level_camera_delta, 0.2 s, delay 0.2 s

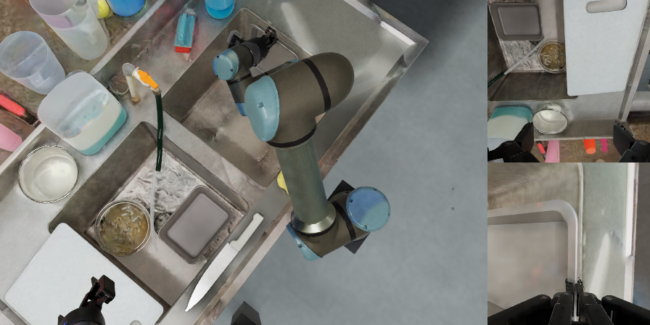R 100 1272 703, 49 62 62, 39 -79 48, 4. L -324 874 -79, -39 87 32, -64 -1 -76, 88. Camera 1575, 0 98 22, 100 0 0

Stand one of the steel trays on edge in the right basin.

R500506500500500500496
